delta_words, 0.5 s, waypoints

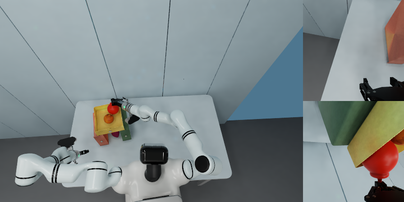R -275 1068 662, -71 42 57, -71 -41 -58, 5. L -474 1215 337, -10 94 33, 95 0 30, 61. Camera 1371, -1 85 52, 100 1 0

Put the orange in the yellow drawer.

R left 1 down 9 near 1 tipaway 0 open 26 L right 0 open 1
